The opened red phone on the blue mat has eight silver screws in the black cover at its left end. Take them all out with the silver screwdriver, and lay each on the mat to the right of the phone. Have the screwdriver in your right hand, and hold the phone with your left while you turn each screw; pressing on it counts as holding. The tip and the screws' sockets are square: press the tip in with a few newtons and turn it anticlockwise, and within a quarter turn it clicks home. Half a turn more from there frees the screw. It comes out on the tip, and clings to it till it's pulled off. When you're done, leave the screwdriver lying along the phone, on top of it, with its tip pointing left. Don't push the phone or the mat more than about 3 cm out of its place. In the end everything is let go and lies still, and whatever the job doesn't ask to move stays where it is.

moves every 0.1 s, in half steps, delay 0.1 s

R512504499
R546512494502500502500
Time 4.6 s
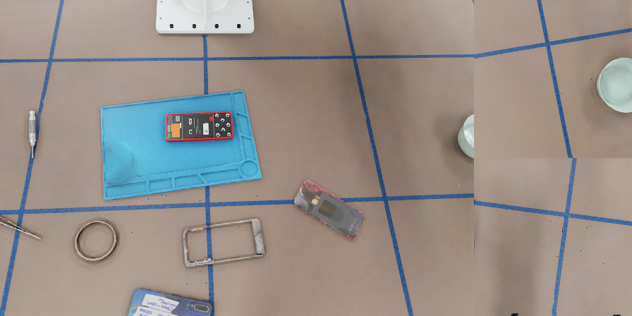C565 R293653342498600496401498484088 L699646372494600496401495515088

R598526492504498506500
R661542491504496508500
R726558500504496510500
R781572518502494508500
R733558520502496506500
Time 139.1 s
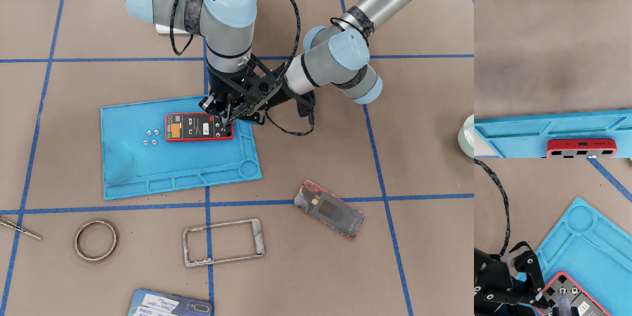C565 R501677363500600500430500428015 L502694373428570496505500400022

R496508500 L500508500
R496508502 L500506500
R496510502 L500506500
R496510502500494500490 L500506500
R496510502500490500490 L500508500
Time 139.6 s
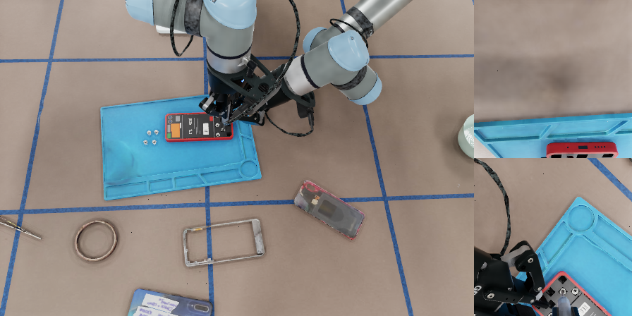C565 R501678363500600500430500428015 L502695373428570496505500400022

R496508502500486500490 L500506500
R496506502500482500490 L500504500
R496506500500482500490
R498506500500480500490
R498506500500484502490
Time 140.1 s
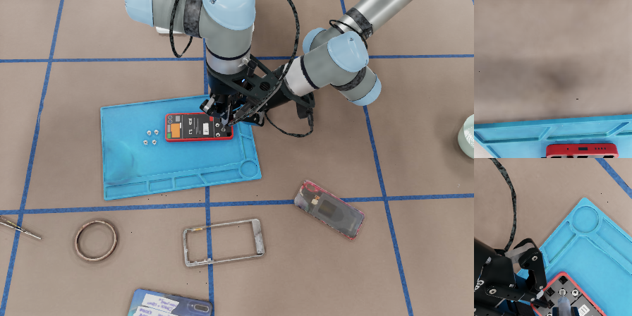C565 R501678363500600500437500423015 L501695373428569496505500400022

R498506502500490502490
R498504502500494502490
hold
hold
hold
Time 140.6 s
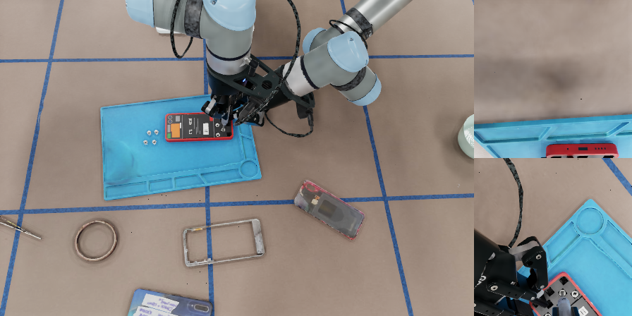C565 R501679363500600500440500420015 L501695373428569496505500400022

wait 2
R496502502502478500490
R498502502502456500490
R498502502502434500490
R498502502502422500490
R496502502500414500490
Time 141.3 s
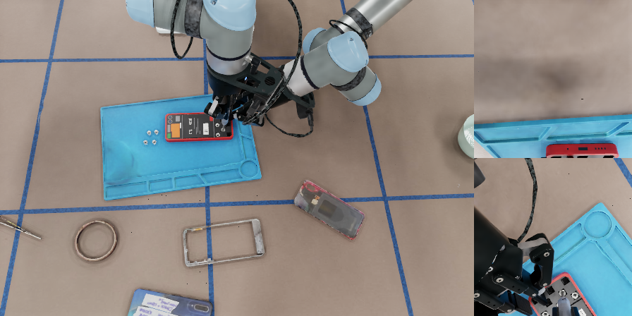C565 R501679363500600500457500410015 L501695373428569496505500400022

R496502502500410500490
R496502502500408500490
R496502504500408502490
R496502504500408502490
R494502504500408502490
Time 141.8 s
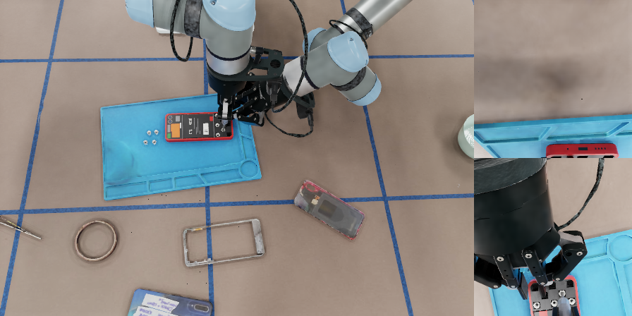C565 R501679363500600500503500400015 L501695373428569496505500400022

R494502502500408502490
R494500502500408502490
R494500502500400500490
R492500502500394500490
R492500502500386500490
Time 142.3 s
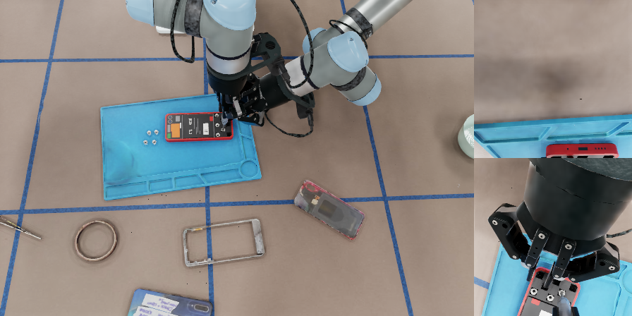C565 R501679364500600500555500417015 L501695373428569496505500400022

R492500502500382500490
R492502500500380500490
R492502500500378502490
R492502500500378502490
R492500500500378502490
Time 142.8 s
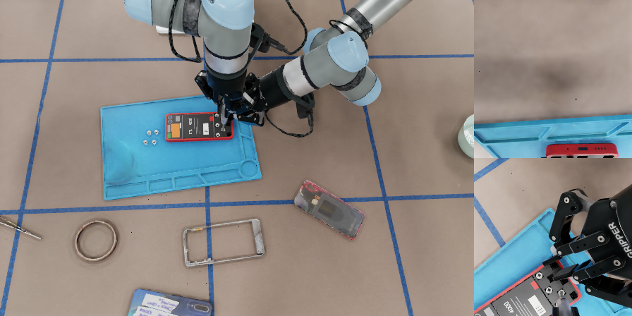C565 R500679364500600500594500466015 L501695373428569496505500400022

R492500498500378502490
R492500498500378500490
R492500498500376500490
R492500498500376500490
R492500496500376500490
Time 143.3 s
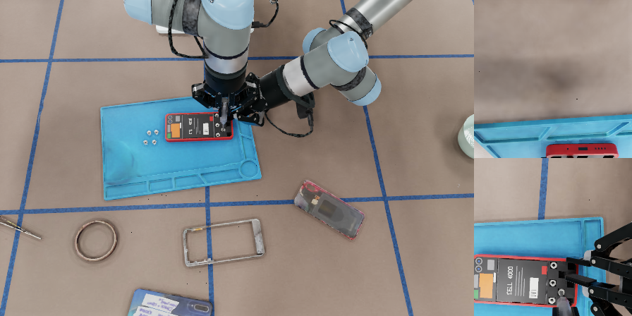C565 R500679364500600500597500523015 L501695373428569496505500400022

R492500496500378500490
R492502494500378500490
R494502494500378500490
R494502494500378500490
R494502494500378500490
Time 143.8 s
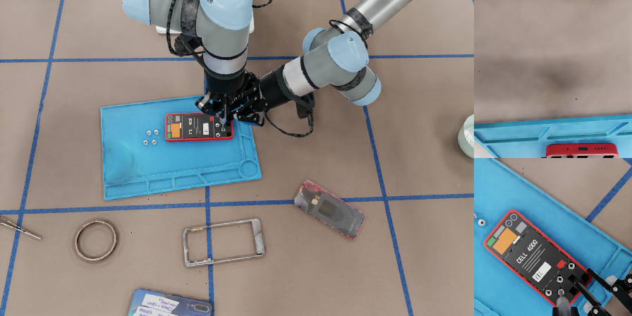C565 R499679364500600500564499577015 L501695373428569496505500400022

R496500494500390500490
R498500494500402502490
R498500494500408502490
R498498494500408502490
R498498494500406500490
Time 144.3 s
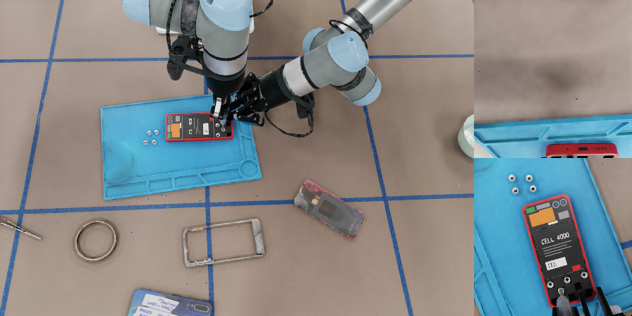C565 R499679363500600501514499599015 L501695373428569496505500400022

R498498494500404500490
R498498494500404500490
R498498494498404500490
R500498494498402500490
R500498494498402500490
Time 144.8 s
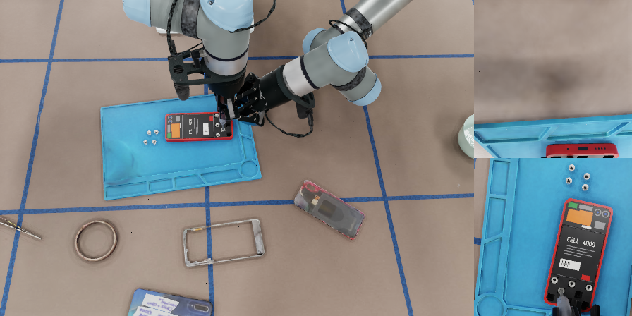C565 R499678363500600501464499593015 L501695373428569496505500400022

R500498494500402500490
R500496496500402500490
R502496496500402500490
R502496496500402500490
R502494496500408500490 L502504502
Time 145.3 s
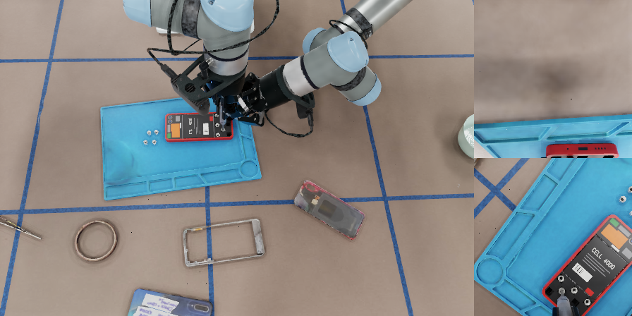C565 R500678363500600500423500563015 L501695373428569496505500400022

R502490496500416500490
R502470496500438500490 L502478502
R500450496500460500490 L502454502
R500452496500478500490 L502454502
R500460496500490500490 L502460500
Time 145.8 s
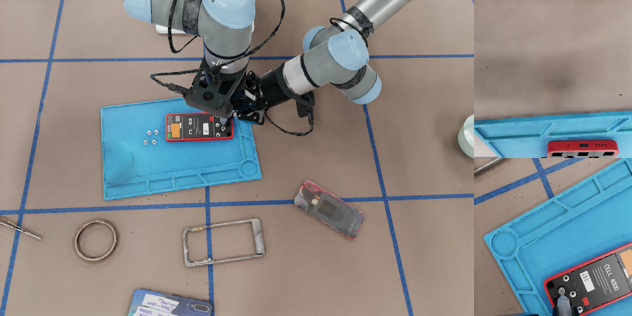C565 R500675362500600501406499533015 L501692373428570496505500400022

R500474496 L502474498
R500484498 L502486498
R500490498 L502492498
R500492498 L504496498
R500494498 L504498498
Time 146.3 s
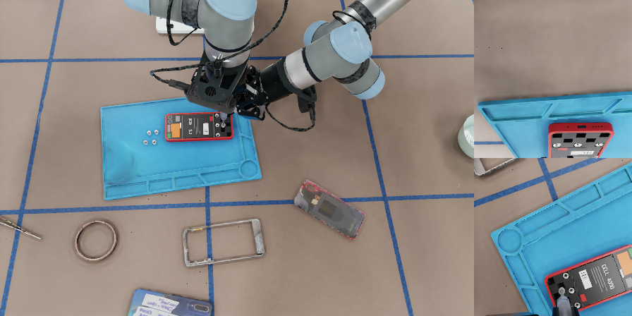C565 R500672362500600501405499531015 L501689373428570496505500400022

hold
hold
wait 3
R498504500500502500490
R488506499500508500490
R476508501500520500490
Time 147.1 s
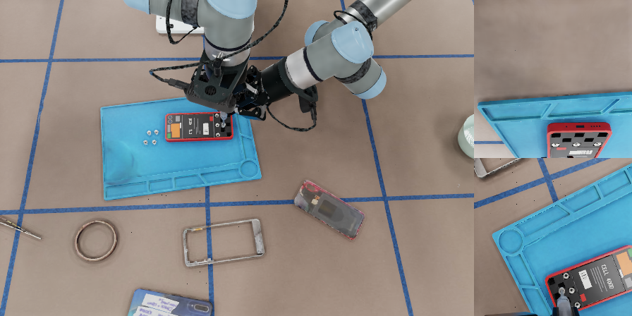C565 R500672362500600500405499532015 L502689373428570496505500400022

R458512502500534500490
R440516503500548500490
R426518505500560500490
R414520506500570500490
R402518508500578500490
